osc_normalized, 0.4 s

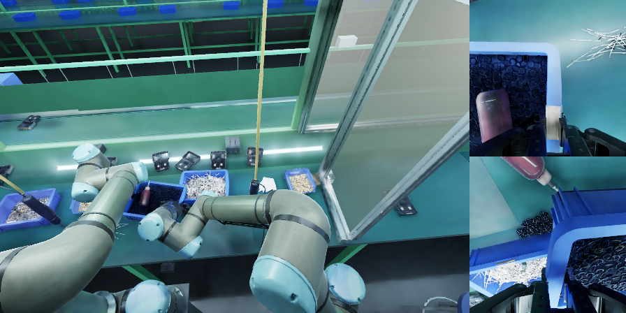R 369 255 153, 67 -6 -74, 23 96 14, 17. L 427 485 161, 5 -9 -99, 23 97 -8, 16. Camera -117 27 999, 66 -3 -75, -8 -100 -3

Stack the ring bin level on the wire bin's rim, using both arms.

[0.107, -0.353, 0.001, -0.008, 0.010, -0.323, 1.00, 0.376, -0.463, -0.003, -0.010, 0.005, -0.317, 1.00]
